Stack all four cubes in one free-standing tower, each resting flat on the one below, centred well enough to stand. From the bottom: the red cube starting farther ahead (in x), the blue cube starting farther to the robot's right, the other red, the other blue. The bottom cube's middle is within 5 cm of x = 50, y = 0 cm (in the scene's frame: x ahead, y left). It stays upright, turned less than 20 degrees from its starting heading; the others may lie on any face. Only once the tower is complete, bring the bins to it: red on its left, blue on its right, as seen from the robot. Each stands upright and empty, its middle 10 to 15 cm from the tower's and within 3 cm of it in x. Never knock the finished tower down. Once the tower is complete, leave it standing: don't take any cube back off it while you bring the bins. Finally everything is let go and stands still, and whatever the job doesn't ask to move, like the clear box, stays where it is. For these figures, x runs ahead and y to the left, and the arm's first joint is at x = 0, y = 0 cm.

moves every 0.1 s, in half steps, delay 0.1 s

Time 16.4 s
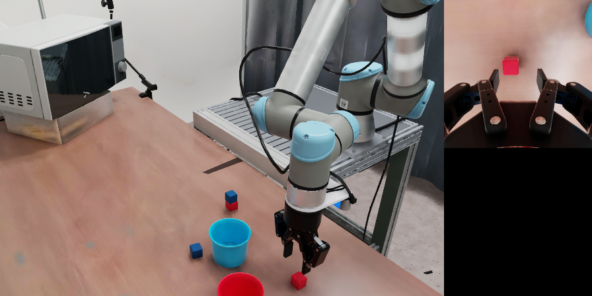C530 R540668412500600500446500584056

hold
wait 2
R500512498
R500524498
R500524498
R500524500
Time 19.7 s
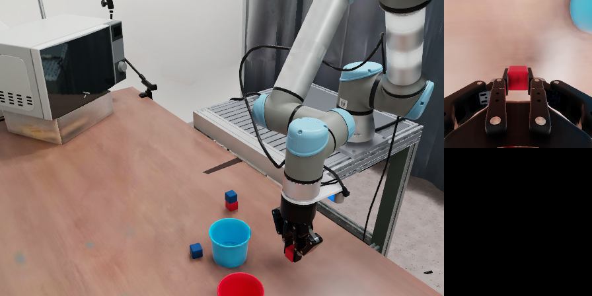C530 R536670424500600500446500584027

R359464699500506500490
R374466714500506500490
R403472704
R433476670500504502490
R465486612
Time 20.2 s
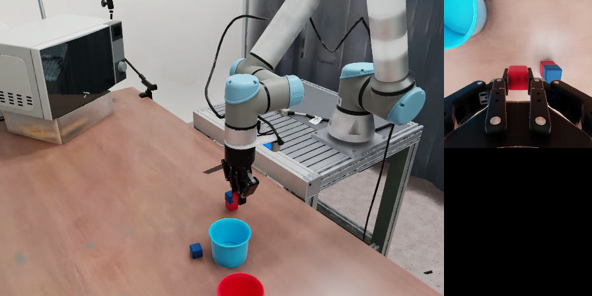C530 R507662472501600500449500586027

R487492551
R497498512
hold
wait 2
R500510500
R500520500
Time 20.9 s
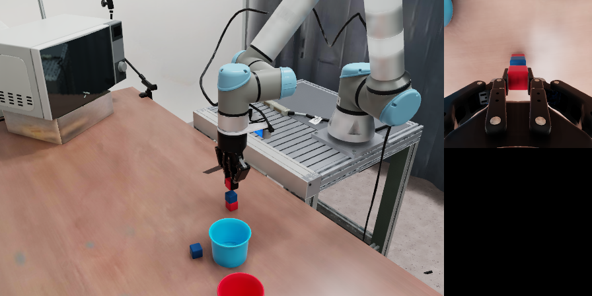C530 R505661478500600500450500587027

R502524500
R502520500
R502512500
R502510502
R502504502
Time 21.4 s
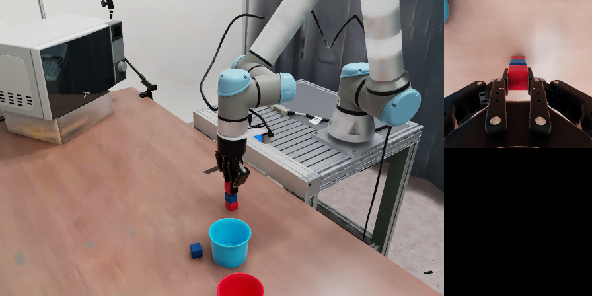C530 R505665478500600500450500587027

R502504502
R500502500500500498529
R500502500500500498529
R500500500500500500529
R500500500500500500520
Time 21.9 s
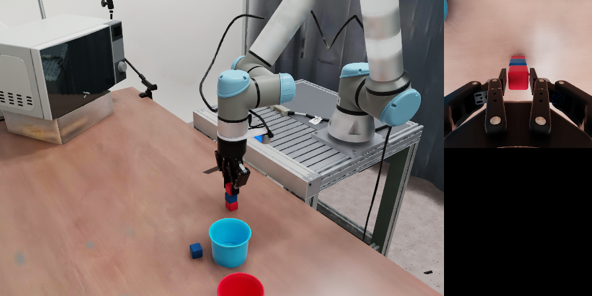C530 R505665478500600500450500587048

R500488500500500500508
R500476500
R494448498
R490430495
R469422484
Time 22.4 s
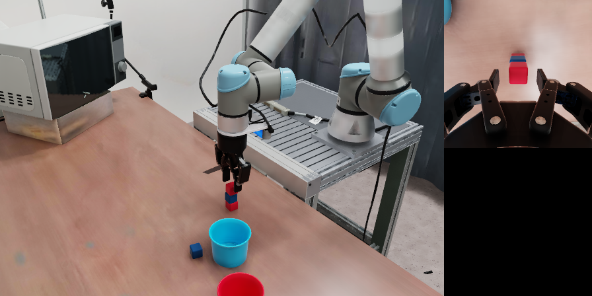C530 R505660478501600500450500587056

R454428473
R461456477
R485482489
hold
hold
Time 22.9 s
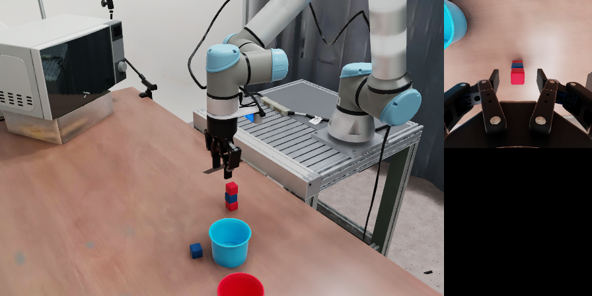C530 R499649475500600500450500587056

hold
R489502483500504500500
R464508440500510500500
R436518382500518500500
R423532335500522500500
R432544317500524500500
R451548332500522500500
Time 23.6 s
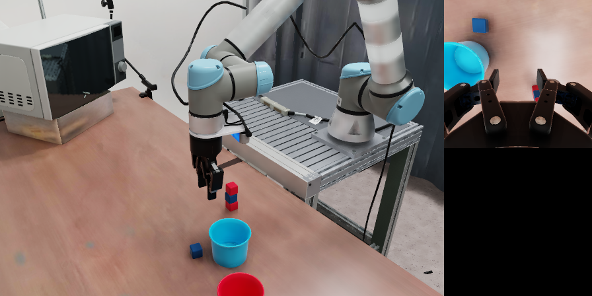C530 R488653453500600500460500592056

R474538382500516500500
R490520445500508500500
R499506488
hold
hold
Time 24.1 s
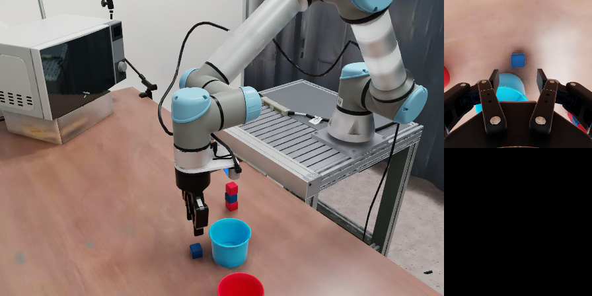C530 R483659434500600500468500595056

hold
R500510500500500500490
R500522500500500500490
R500534500500500500491
R500532502
R500532502
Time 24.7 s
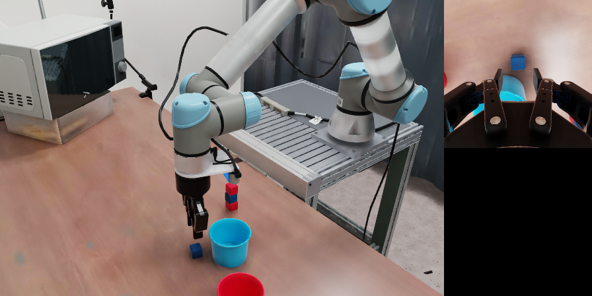C530 R483664434500600500468500595046

R500532502
R502536500
R502530500
R502530500
R502532500
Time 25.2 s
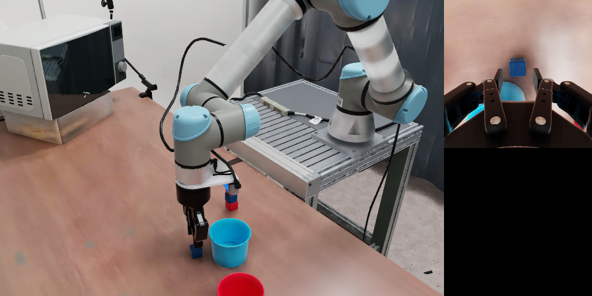C530 R483670434500600500468500595046

R502536500
R502532500
R502530500
R500532500
R502528500
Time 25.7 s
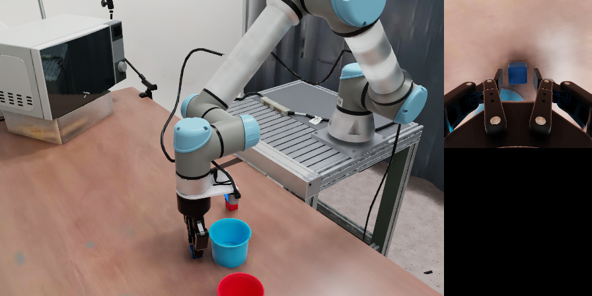C530 R483676434500600500468500595046

R502522500
R502510500
R500504500
R500500500500498500460
R500500500500498500460
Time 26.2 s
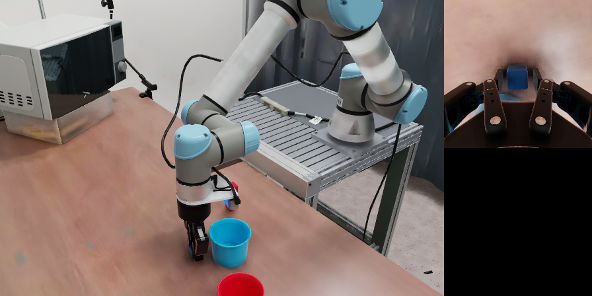C530 R483680434500600500468500595045

R500500500500498500460
R502500500500500500472
R502500500500500500473
R502500500500500500473
R502488500500500500473
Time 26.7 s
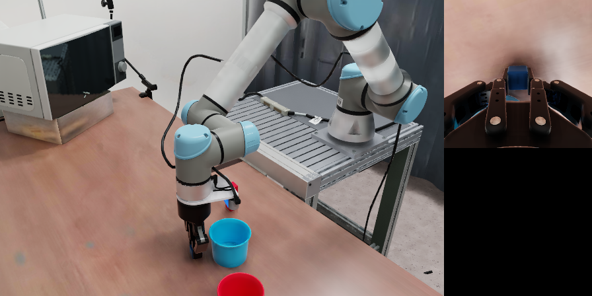C530 R483679434500600500468500595027

R502476500
R496460524
R491452548
R487444571
R487442575
R493462550
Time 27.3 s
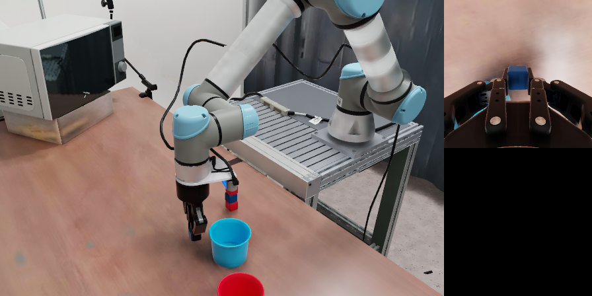C530 R482671443500600500468500595027

R497482520
hold
hold
R507488514500498500490
R529464552500492500490
R562438600500482500490
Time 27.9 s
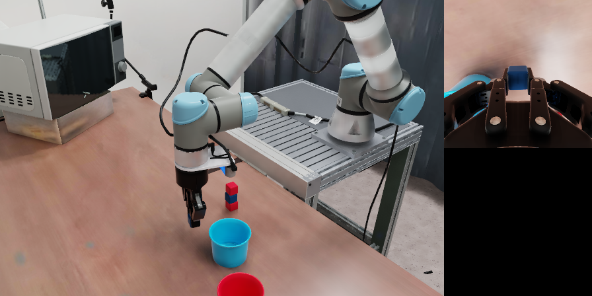C530 R482666449500600500467500594027

R592424632500476500490
R607428637500474500490
R603446619500478500490
R575468581500486500490
R536488536500494500490
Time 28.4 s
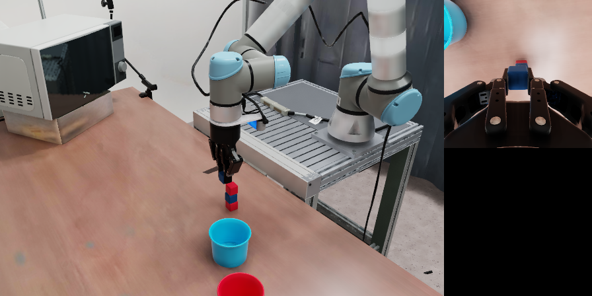C530 R504652477501600500451500587027

R507496509
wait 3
R498512500
R500524500
R500534500
R502532502
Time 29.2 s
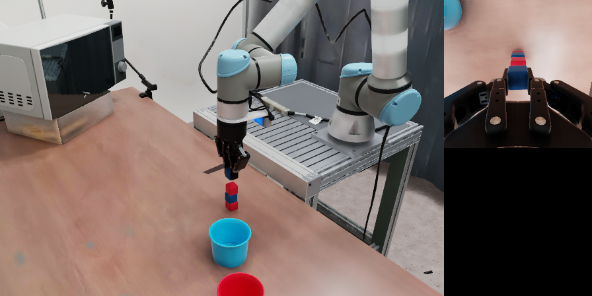C530 R505655478500600500450500587027

R502524502
R502518502
R502512500
R502510500
R502504500
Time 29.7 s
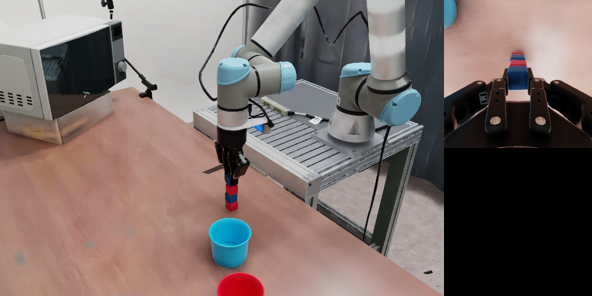C530 R505658478500600500450500587027

hold
R502502500500500500517
R502502500500500500517
R500500500500500500517
R500500500500500500510
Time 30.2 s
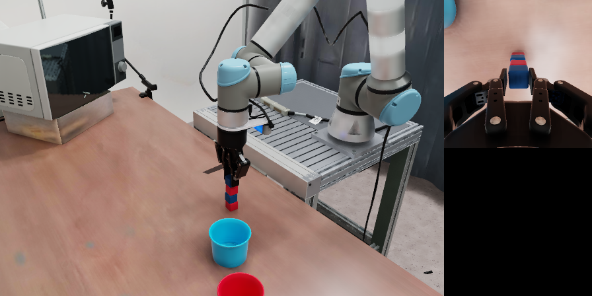C530 R505659478500600500450500587039

R500488500
R498476500
R498440500
R498412500
R498428500
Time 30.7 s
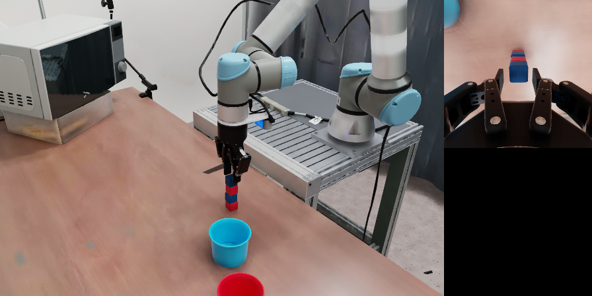C530 R506653478501600500450500587043

R498468500
hold
hold
R485510459494504500500
R463536363482514495500
R454566277473522488500
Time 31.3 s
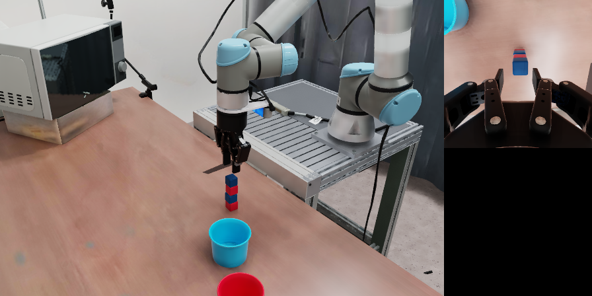C530 R504647474501600498452502588043

R468568289477520486500
R489540387489512491500
R498512470
hold
hold
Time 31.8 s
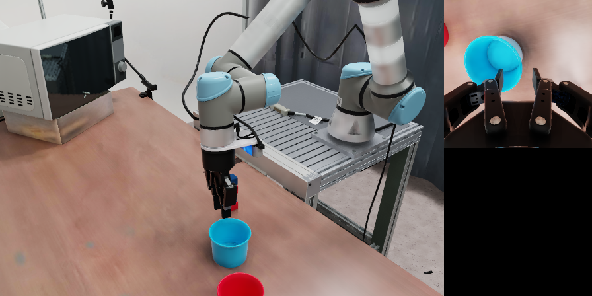C530 R499657444506599486462515591043

hold
R500512500
R500524500
R500522500
R500522500
R500526500
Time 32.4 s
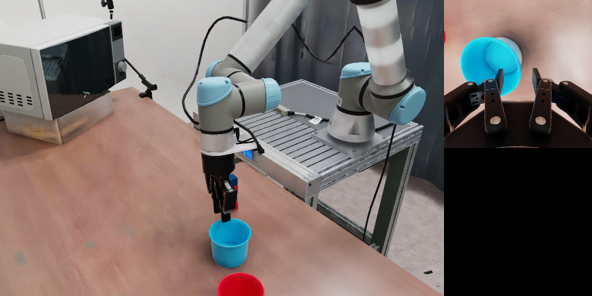C530 R499660444506599486462515591043

R502522500
R502524500
R502526500
R500522500
R502516500
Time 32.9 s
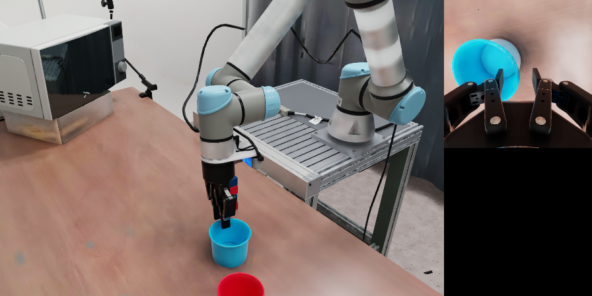C530 R499665444506599486462515591043

R500512500
R500510500500500500460
R500504500500500500460
R502500500500498500460
R502500500500498500474
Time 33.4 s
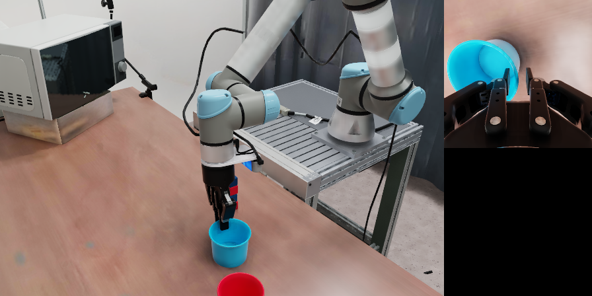C530 R499667444506599486462515591018

R502500500500500500490
R502500500500500500493
R500488500500500500493
R500476500500500500493
R466452496
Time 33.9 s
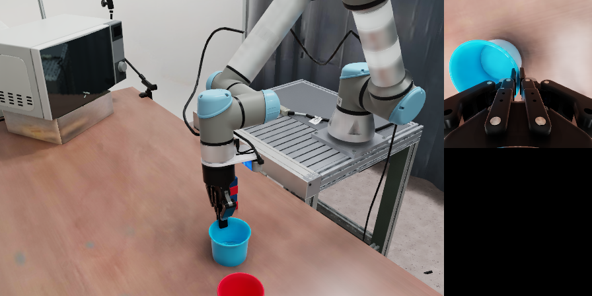C530 R499666444506599486462515591007

R431438487
R437452490
R474482496
hold
hold
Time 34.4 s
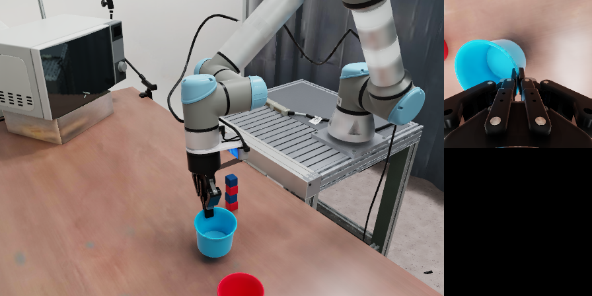C530 R491658443506599486462515591006

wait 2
R486500529500504500494
R455502605500520500494
R429502704500540500494
R428502774500556500494
R453502790500560500494
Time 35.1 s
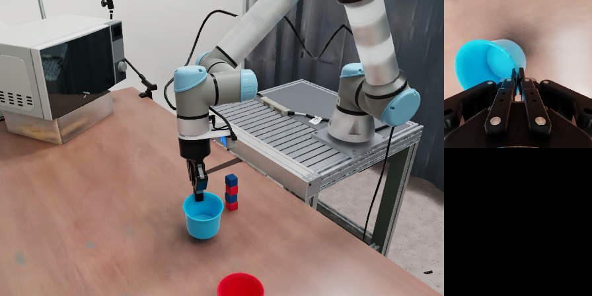C530 R481659473504599485482515597006

R482504753500554500494
R497502672500536502494
R503500578500518502494
R501498518
hold
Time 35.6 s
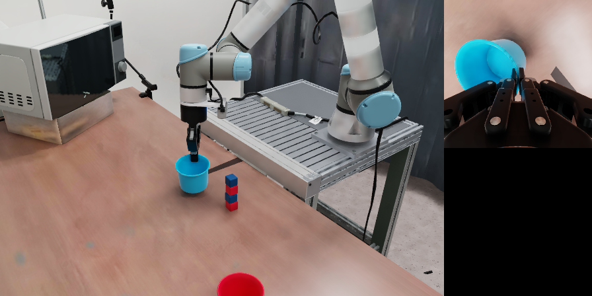C530 R479660508499599485507515599006

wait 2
R508502507
R517506513
R525512520
R521510515
R521512515
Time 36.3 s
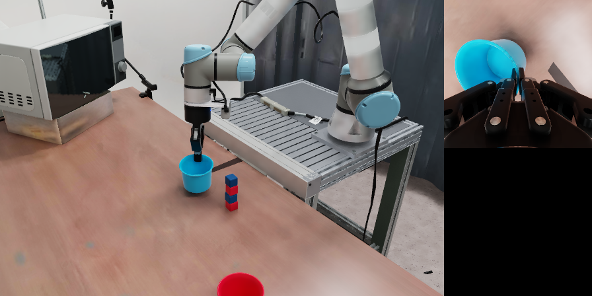C530 R482661510499599485507515599006

R521512515
R523514518
R521514515
R521518515
R513514511
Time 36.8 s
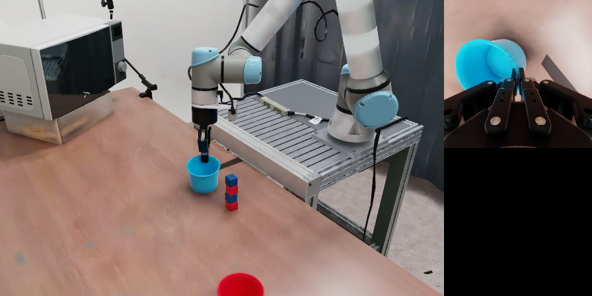C530 R487664514499599485507515599006

R506512506
R502512502
R502512502
R504510500
R504506500500500498533
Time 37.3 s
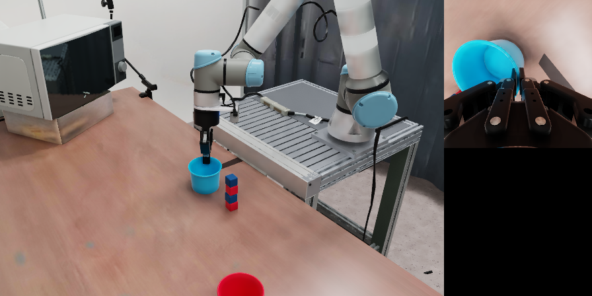C530 R487666515498599485507516599007

R504506500500500498533
R504504500500500498533
R502504500500500498521
R502490500500500500508
R500478500
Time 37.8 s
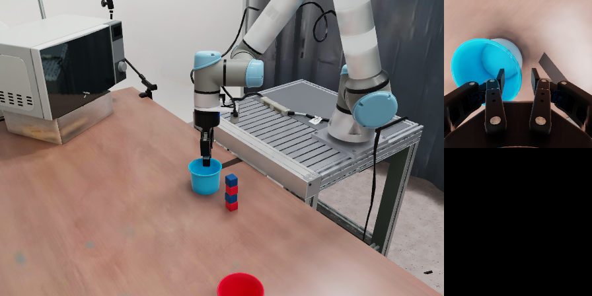C530 R488666515499599485508515599040

R498440500
R498414500
R496428502
R498468500
hold
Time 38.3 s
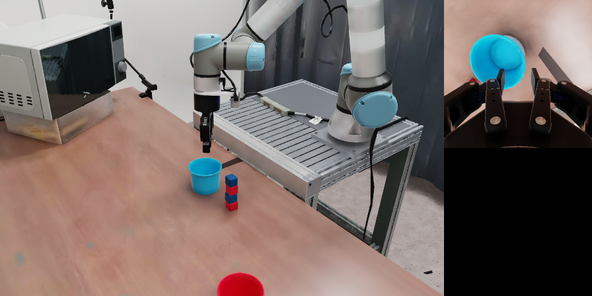C530 R488654515499599485507515599040

hold
R495498488
R485496453
R470494400500498500500
R466492343
R471494294502498498500
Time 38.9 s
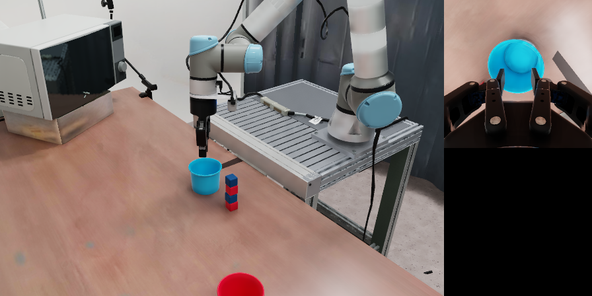C530 R485653503499599485507516599040

R490496251
R516500222
R549502209500498500500
R581504213
R604508232
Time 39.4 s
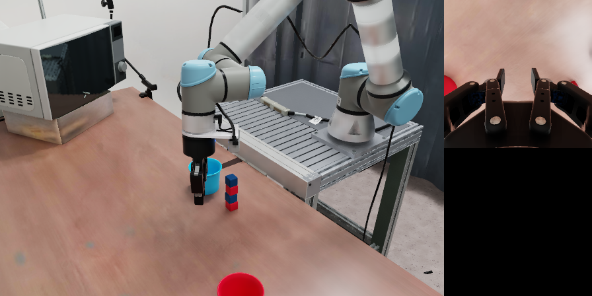C530 R487653444500599485506515599040

R611508273498500500500
R599508326
R569506394
R533504452
R509502491
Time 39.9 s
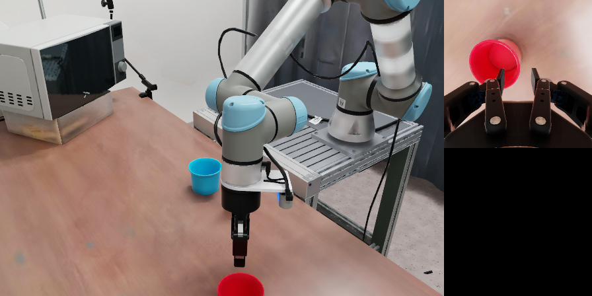C530 R508654402500599484505516599040

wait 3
R500512500
R500524500
R500534500
R500536500
R500536500
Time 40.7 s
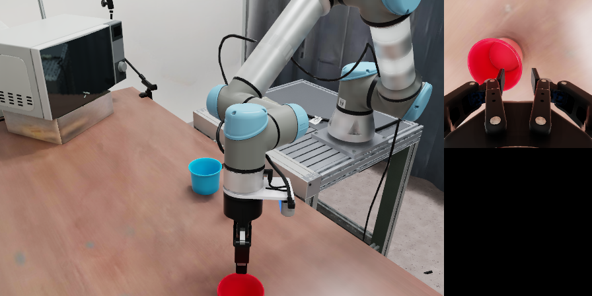C530 R508658402499599484505516599040

R500536500
R500524502
R500524502
R500526502
R500528500
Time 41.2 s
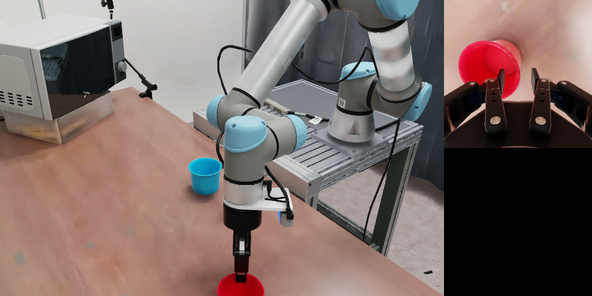C530 R508664402499599484505516599040

R500520500
R500510500500498500460
R502504502500498500460
R502502502500500500462
R502500502500500500478
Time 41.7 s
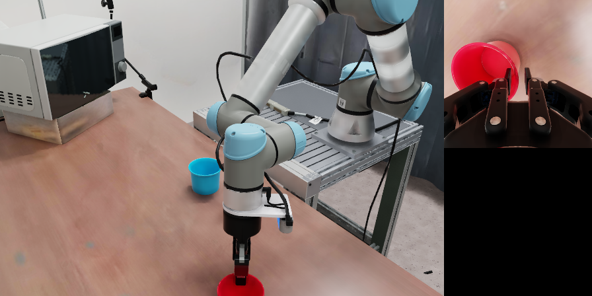C530 R508667402500599485505515599015

R500498500500500500492
R500498500500500500493
R500486500500500500493
R500474500
R508452531
